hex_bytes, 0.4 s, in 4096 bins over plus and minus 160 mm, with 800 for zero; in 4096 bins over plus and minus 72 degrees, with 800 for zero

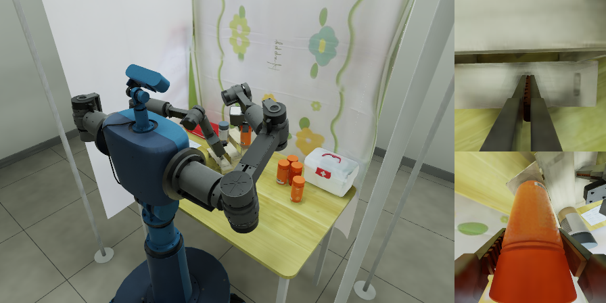R 86 728 1247, 5 87 50, -100 1 9, 49. L -30 885 1245, 32 94 15, 41 1 -91, 0. Camera 940, 0 56 83, 100 0 0

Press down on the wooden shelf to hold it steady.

85482088A8008008006F9800800800800800800FFF
